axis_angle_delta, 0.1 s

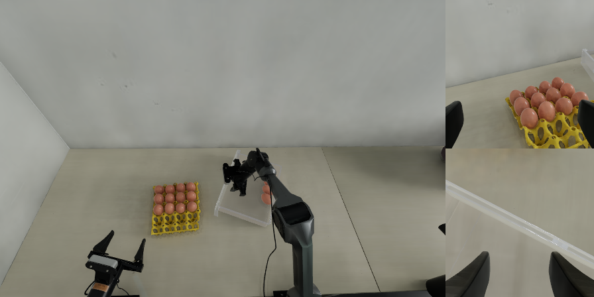R 444 -108 107, 7 36 -93, 99 11 12, 49. L 182 254 215, 97 -21 -12, -22 -97 -13, 99. Camera -49 -26 968, 63 -4 -78, -3 -100 3

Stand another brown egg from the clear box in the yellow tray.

right position: 2.2 -3.9 0.6; rotation: -0.74 -0.64 0.21 9.4; gripper: 4.8
left position: 0.0 0.0 0.0; rotation: -0.96 0.17 -0.22 0.1; gripper: 9.9
